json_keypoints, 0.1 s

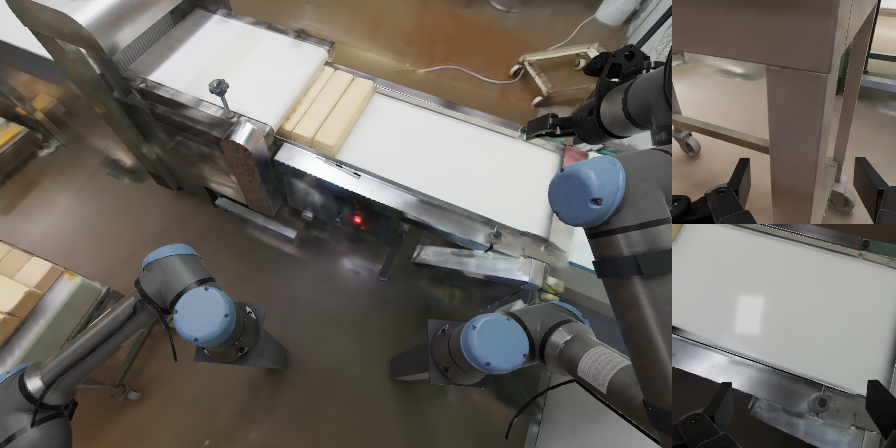R 368 -371 427, 49 0 -87, -1 -100 -1, 88. L -194 949 -363, 94 13 -32, 14 -99 1, 71. Camera -119 29 920, 46 2 -89, 9 -100 2
{"right": {"points": [309.1, -370.9, 531.0, 369.2, -317.2, 427.1, 367.8, -424.7, 426.4]}, "left": {"points": [-306.2, 933.1, -323.9, -187.3, 904.2, -362.5, -200.3, 994.1, -363.1]}}

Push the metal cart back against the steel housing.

{"right": {"points": [309.1, -370.9, 531.1, 369.2, -317.2, 427.1, 367.8, -424.8, 426.4]}, "left": {"points": [-295.7, 936.1, -325.0, -176.8, 907.5, -363.6, -189.9, 997.0, -364.2]}}
